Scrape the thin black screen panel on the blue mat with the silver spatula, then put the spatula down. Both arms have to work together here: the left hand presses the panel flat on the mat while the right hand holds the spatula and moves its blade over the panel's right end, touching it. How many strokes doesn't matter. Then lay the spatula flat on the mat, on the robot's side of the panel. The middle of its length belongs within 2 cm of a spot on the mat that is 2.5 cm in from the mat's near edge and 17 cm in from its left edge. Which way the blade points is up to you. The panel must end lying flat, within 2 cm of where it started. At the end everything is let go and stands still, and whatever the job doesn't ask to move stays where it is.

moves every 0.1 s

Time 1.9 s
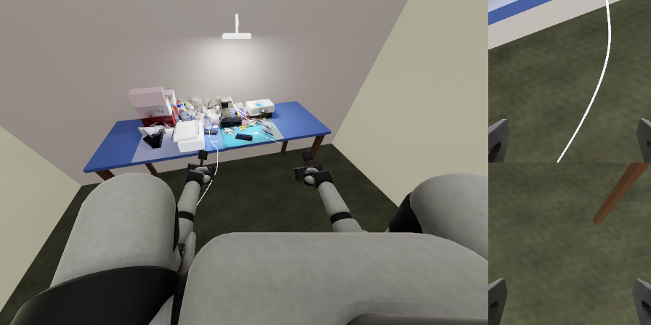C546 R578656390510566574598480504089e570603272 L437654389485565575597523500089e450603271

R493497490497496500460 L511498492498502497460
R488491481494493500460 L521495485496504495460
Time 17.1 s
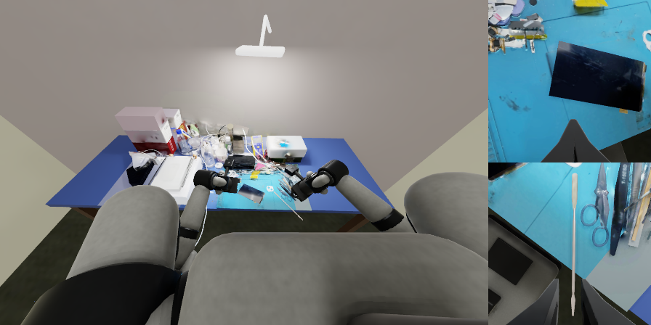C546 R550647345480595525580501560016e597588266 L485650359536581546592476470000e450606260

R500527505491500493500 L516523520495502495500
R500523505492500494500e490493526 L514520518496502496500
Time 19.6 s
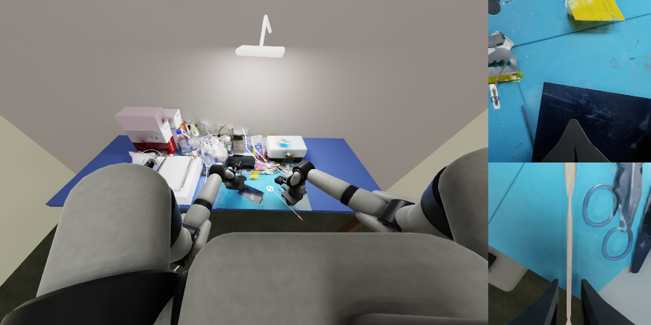C546 R551669346499600500580501559016e586582288 L495668372547582532587462470000e457599282

R498508500499500499500
R499504501
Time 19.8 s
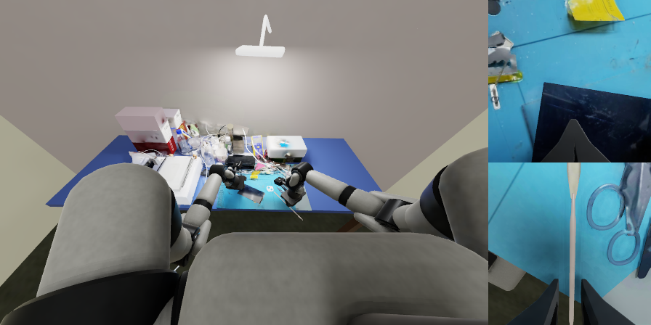C546 R550670345499600499581501559016e585582289 L495668372547582532587462470000e457599282

R499503502
R501505502
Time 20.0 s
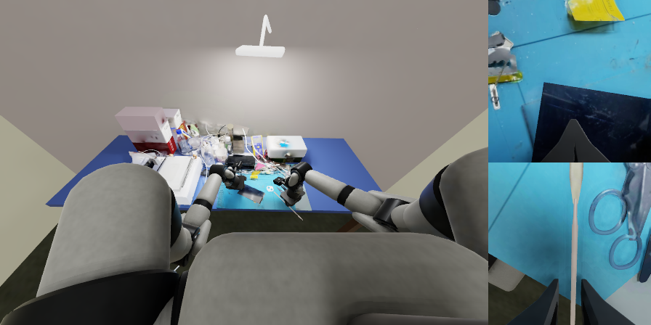C546 R550671346499600499580501559016e584582289 L495668372547582532587462470000e457599282

R501507501
R500506500e499495504
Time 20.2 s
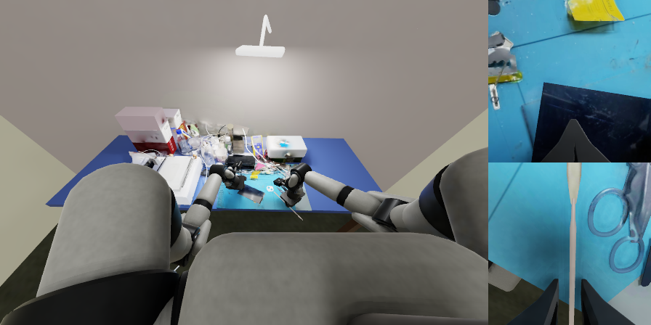C546 R550672346500600499580501559016e584582289 L495668372547582532587461470000e457599282

R500505501e500495504
R501503502
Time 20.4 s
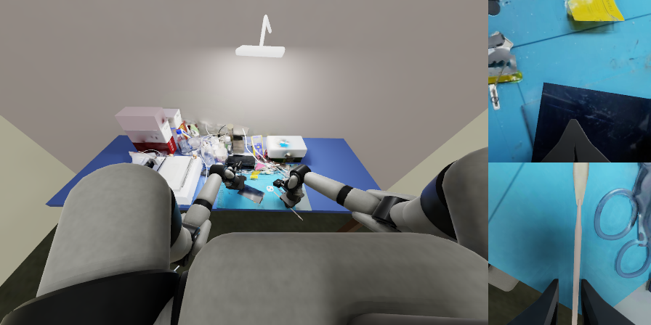C546 R550674345500600498580501560016e584581290 L495668372547582532587461470000e457599282

R501503503
R500504502
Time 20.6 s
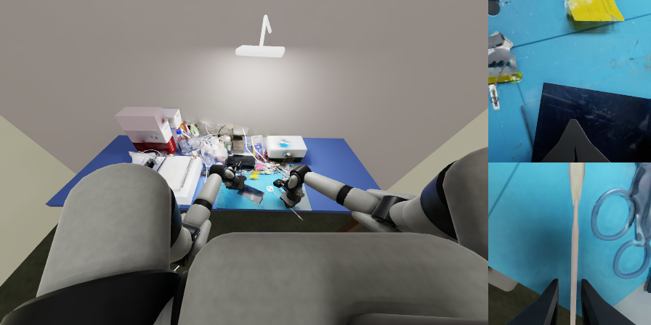C546 R550674345499600498580502559016e584581290 L495668372547582532587461470000e457599282

R500500500
R500500500500500500500
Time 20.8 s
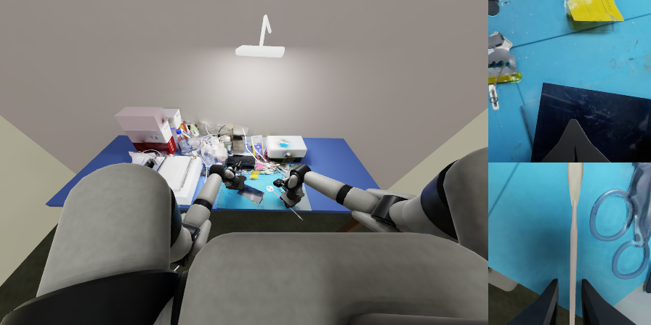C546 R550673346499600498580501560016e583581291 L495668372547582532587461470000e457599282

hold
hold
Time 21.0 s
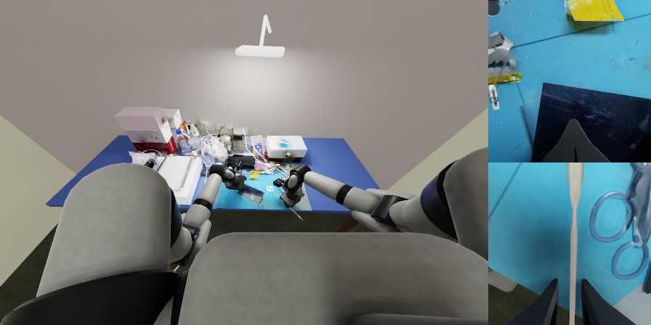C546 R550673346500600498580501560016e583581291 L495668372547582532587461470000e457599282

R501502499
R501503499
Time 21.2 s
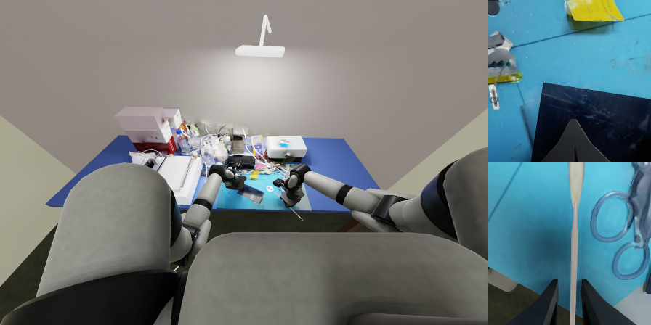C546 R550673346499600498580502559016e583581291 L495668372547582532587461470000e457599282

R501502500500500500484
R500501501500500500484
